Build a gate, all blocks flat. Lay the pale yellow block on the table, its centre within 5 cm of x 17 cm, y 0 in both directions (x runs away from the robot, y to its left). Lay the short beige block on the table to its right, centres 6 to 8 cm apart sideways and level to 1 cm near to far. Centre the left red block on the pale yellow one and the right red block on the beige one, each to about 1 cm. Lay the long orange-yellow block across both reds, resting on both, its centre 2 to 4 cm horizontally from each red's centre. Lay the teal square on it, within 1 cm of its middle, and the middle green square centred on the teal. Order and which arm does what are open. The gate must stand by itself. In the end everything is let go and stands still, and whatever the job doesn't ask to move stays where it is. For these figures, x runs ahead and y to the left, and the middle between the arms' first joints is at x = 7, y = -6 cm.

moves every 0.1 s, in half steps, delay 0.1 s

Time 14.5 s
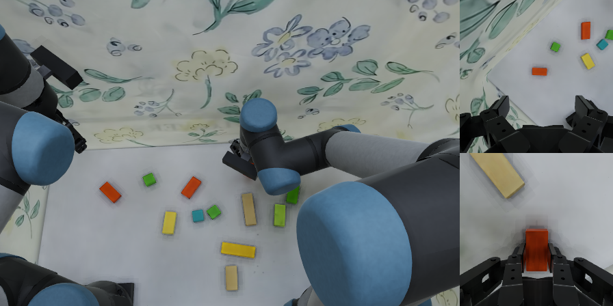C567 R509733331500600500414500551026 L415659318501600497579497439085

R498494498500500500473
R500484498500500500473
R500476500
R500468500
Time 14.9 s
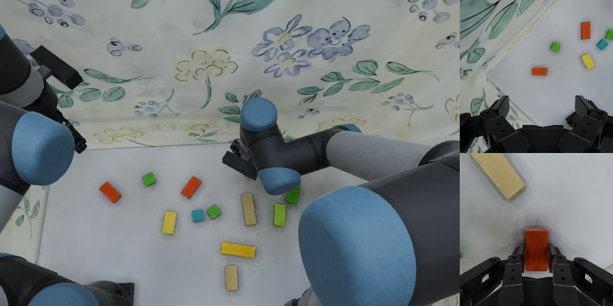C567 R510731331500600500414500551026 L415659318501600497579497439085

R498468502
R498478502
R500488502
R500496500
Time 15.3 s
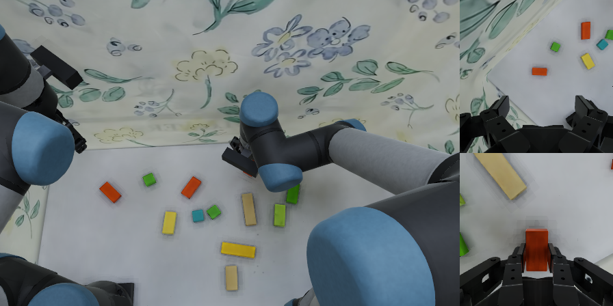C567 R509727331500600500414500551026 L415659318501600497579497439085

R500496500
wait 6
R489498484500496500490
R462496440500486500490
R433490378500472500490
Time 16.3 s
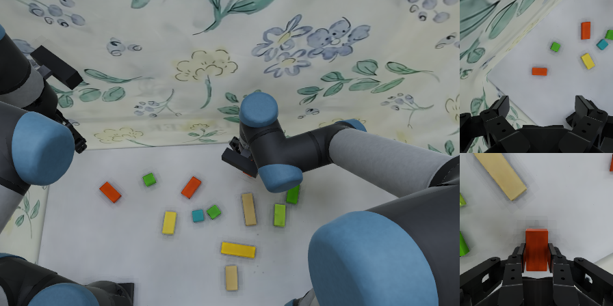C567 R507726328500600500412500548026 L415659318501600497579497439085

R418488318500458500490
R425488279500450500490
R446494258500446500490
R475498261500448500490
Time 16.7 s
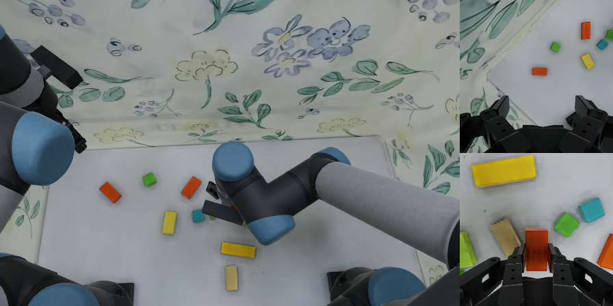C567 R494724292500600500402500521026 L415659318501600497579497439085

R501502289500452500490
R517504334500462500490
R518504393500476500490
R511502451500490500490
